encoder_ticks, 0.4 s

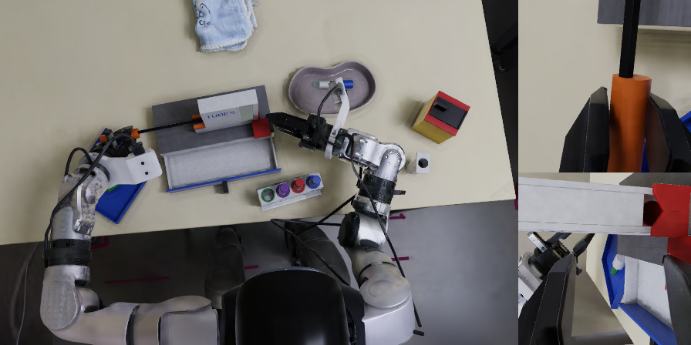R joints -41 -4 -31 22 90 87 -23, 331 -11 106, 43 89 -18, 5 -22 -97, 42. L joints -15 79 -17 8 -2 -11 -34, 331 260 75, 69 -29 -66, -71 -10 -70, 18. Camera 114 31 921, 15 -1 -99, -7 -100 0
1577,2007,1690,2298,3076,3033,1791,42,1877,2942,1858,2135,2023,1921,1666,18

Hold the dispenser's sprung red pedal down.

1613,1967,1888,2314,2933,2909,2064,41,1877,2942,1858,2135,2023,1921,1666,0
